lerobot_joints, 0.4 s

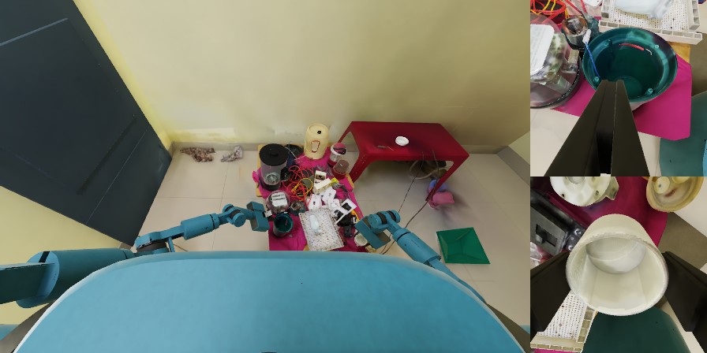R joints 112 -75 62 52 25 -68 -107, 368 -519 112, 0 0 -100, -87 -50 0, 61. L joints -107 -99 153 -48 -38 26 36, 457 -32 176, 19 -64 -74, -96 -27 -1, 0. Torso joints 137. Base. Camera 64 2 1095, 60 0 -80, 0 -100 0
{"right_j1.pos": 112.0, "right_j2.pos": -75.3, "right_j3.pos": 62.1, "right_j4.pos": 51.9, "right_j5.pos": 24.5, "right_j6.pos": -67.7, "right_j7.pos": -107.3, "right_grip.pos": 84, "left_j1.pos": -107.5, "left_j2.pos": -99.1, "left_j3.pos": 153.5, "left_j4.pos": -48.1, "left_j5.pos": -37.9, "left_j6.pos": 26.0, "left_j7.pos": 35.5, "left_grip.pos": 0, "t1.pos": 137.5, "forward.pos": 0.0, "left.pos": 0.0, "turn_left.pos": 0.0}

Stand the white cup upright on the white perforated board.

{"right_j1.pos": 112.0, "right_j2.pos": -75.3, "right_j3.pos": 62.1, "right_j4.pos": 51.9, "right_j5.pos": 24.5, "right_j6.pos": -67.7, "right_j7.pos": -107.3, "right_grip.pos": 76, "left_j1.pos": -107.5, "left_j2.pos": -99.1, "left_j3.pos": 153.5, "left_j4.pos": -48.1, "left_j5.pos": -37.9, "left_j6.pos": 26.0, "left_j7.pos": 35.5, "left_grip.pos": 0, "t1.pos": 137.5, "forward.pos": 0.0, "left.pos": 0.0, "turn_left.pos": 2.2}
